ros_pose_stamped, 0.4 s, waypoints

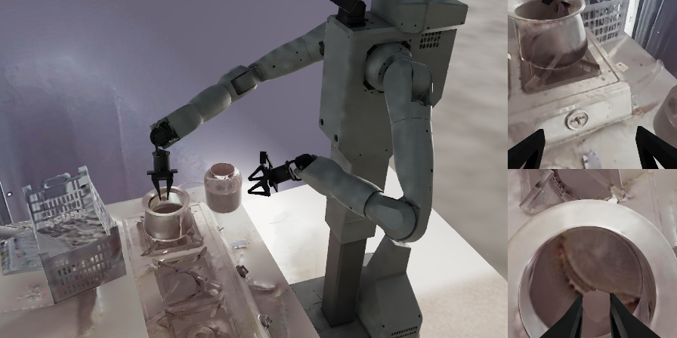R 744 3 303, 10 45 -89, 99 -11 5, 22. L 434 15 292, 85 -31 -42, -34 -94 0, 74. Base. Head 0 54. Camera 891 1452 1393, -26 -78 -56, -95 31 0
right_pose: {position: {x: 0.7444, y: 0.0026, z: 0.3027}, orientation: {x: -0.721, y: -0.652, z: -0.192, w: 0.138}}
right_gripper: {position: 0.0219}
left_pose: {position: {x: 0.4338, y: 0.0152, z: 0.2923}, orientation: {x: 0.829, y: -0.145, z: 0.531, w: 0.093}}
left_gripper: {position: 0.0736}
base: {forward: 0.0000, left: 0.0000, turn_left: 0.000}
head: {pan: 0.000, tilt: 0.941}

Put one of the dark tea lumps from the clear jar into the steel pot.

right_pose: {position: {x: 0.7429, y: 0.0232, z: 0.2686}, orientation: {x: -0.724, y: -0.651, z: -0.181, w: 0.141}}
right_gripper: {position: 0.0163}
left_pose: {position: {x: 0.4339, y: 0.0152, z: 0.2926}, orientation: {x: 0.827, y: -0.144, z: 0.536, w: 0.091}}
left_gripper: {position: 0.0742}
